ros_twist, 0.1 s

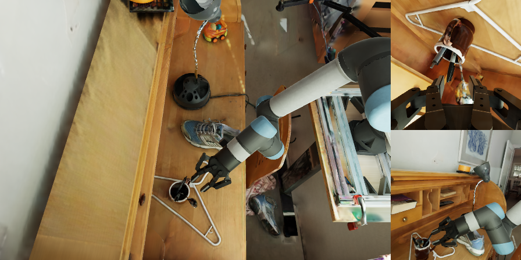R 688 273 147, 67 54 -51, -74 52 -43, 38. Camera 690 519 1049, 3 -44 -90, -100 -7 1

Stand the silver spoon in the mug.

twist: {linear: {x: -0.030, y: -0.025, z: 0.035}, angular: {x: 0.00, y: 0.00, z: 0.00}}
gripper: {position: 0.079}
